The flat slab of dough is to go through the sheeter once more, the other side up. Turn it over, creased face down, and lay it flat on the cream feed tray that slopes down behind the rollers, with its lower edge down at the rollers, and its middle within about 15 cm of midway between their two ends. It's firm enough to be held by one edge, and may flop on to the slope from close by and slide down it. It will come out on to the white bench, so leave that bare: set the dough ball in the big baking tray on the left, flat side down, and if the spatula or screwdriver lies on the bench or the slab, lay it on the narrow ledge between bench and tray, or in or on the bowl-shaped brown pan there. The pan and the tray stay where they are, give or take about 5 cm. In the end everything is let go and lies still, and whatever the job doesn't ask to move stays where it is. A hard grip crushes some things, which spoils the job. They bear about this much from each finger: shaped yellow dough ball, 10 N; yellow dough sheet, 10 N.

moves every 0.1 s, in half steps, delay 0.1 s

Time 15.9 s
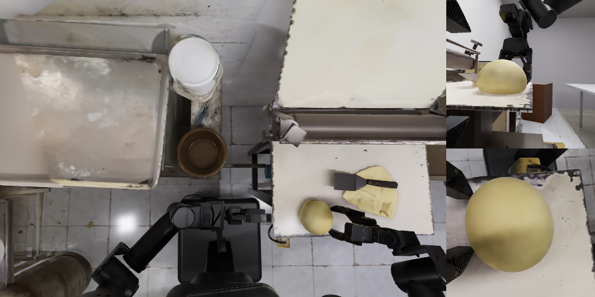C584 R602732203463593507518500598065e617627128 L550721211600500500500600499104e425687170

R483498506
R481498506
R481496506 Le493498509
R481496506502498504500 Le491498509
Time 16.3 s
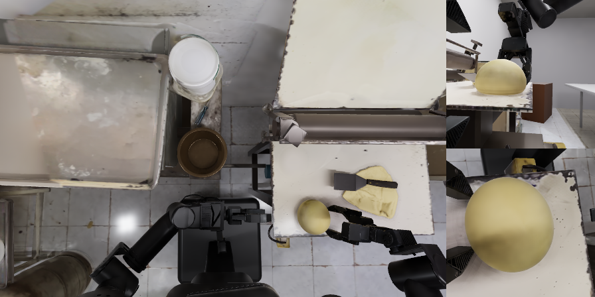C584 R599732204462592506517500598065e617628128 L550720211600500500500600499104e425686170

R481498506
R481498506
R481496508
R481496508500498504500
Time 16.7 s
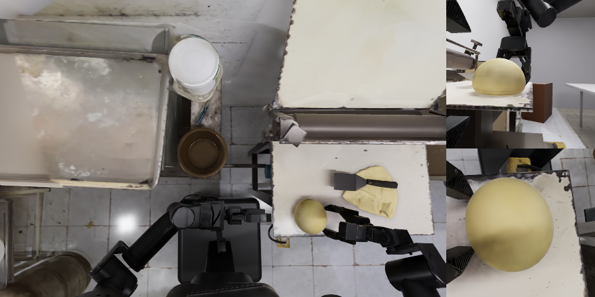C584 R596732204461592507517500599065e617628128 L550721211600500500500600500104e424686171

R481498508
R481498506500496502500
R481496506
R481496506502498504500
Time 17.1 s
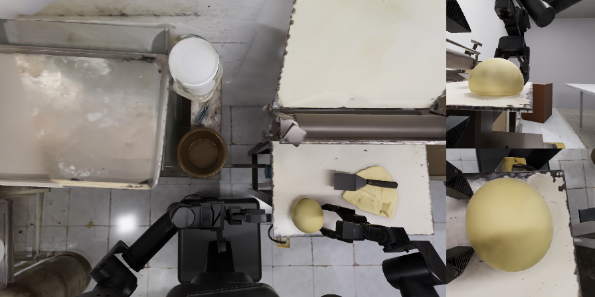C584 R593732205460591506515501599065e617628129 L550721211600500500500600499104e424686171

R481498508
R481498506500498504500
R481496508
R481496508500496502500
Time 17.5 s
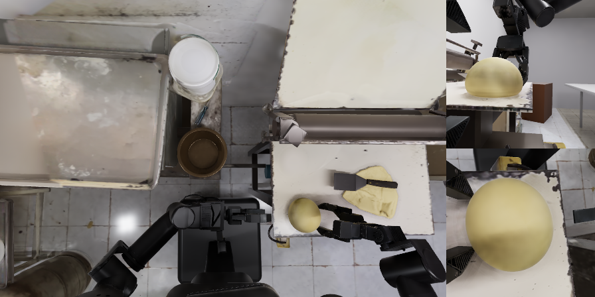C584 R591733206458591506515500599065e618629130 L550721211600500500500600499104e424686171

R481496508
R481496508502496504500
R481496506
R483498506500496504500
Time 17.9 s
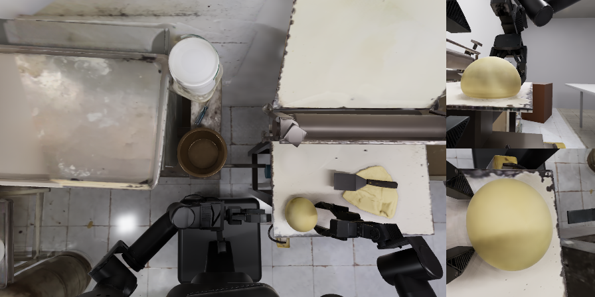C584 R588732207457590505512500599065e618629131 L550721211600500500500600499104e424686171

R481498508
R487496505
R488496505
R487496505502498502500
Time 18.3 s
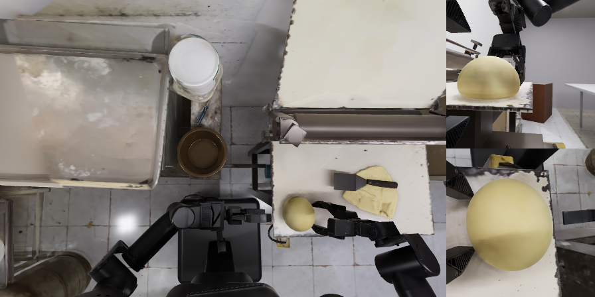C584 R586732207456590504511501599065e619629132 L550721211600500500500600499104e424686171

R487496505
R485496506500496502500
R485498508
R485496508502496504500
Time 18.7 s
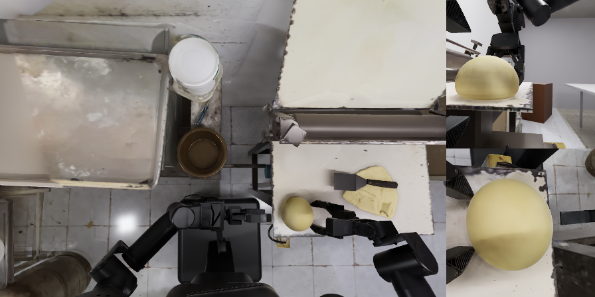C584 R584732208456590504509501600065e619630133 L550721211600500500500600499104e424686171

R490496505
R494498503 Le495498507
Le495498507
hold
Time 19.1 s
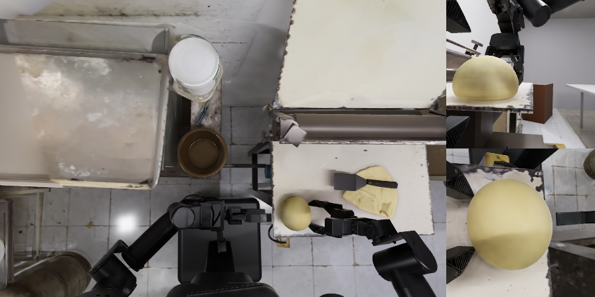C584 R583732208455589504508500600065e620630133 L550721211600500500500600499104e424686172

hold
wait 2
R494498501 L506496499
R488498501 L512492499
R484498502500498502500 L510492499
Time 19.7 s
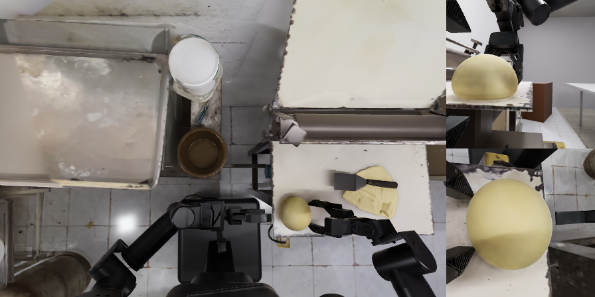C584 R582732209455589504509500600065e620630134 L551721211600501500499600499104e424686172

R482498500 L506492499
R482498500500498504500 L502496500
R482498500 L502496500
R484498500 L502496500
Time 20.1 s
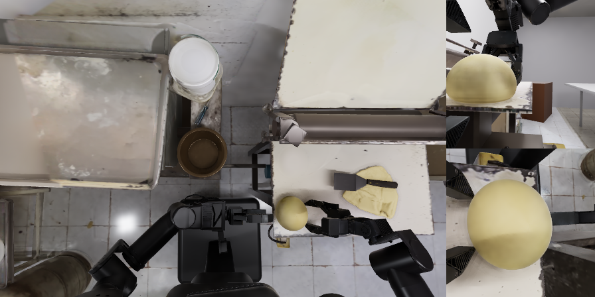C584 R579732209453588504508500600065e620630134 L551720210600501500499600499104e424686172

R484498500500498502500 L502496500
R484498500 L502496500
R482498502500498504500
R482498500
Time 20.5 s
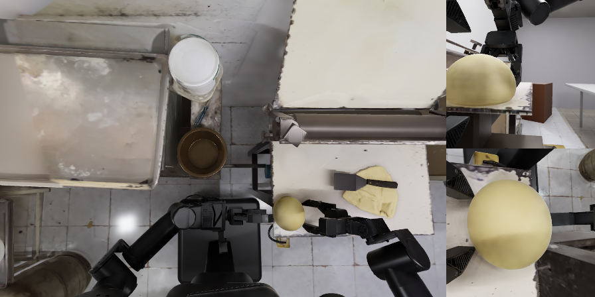C584 R576732209452588503507500600065e620631134 L551720210600500500500600499104e424686172

R484498500
R484498500500498502500
R482498500
R482498500500498504500
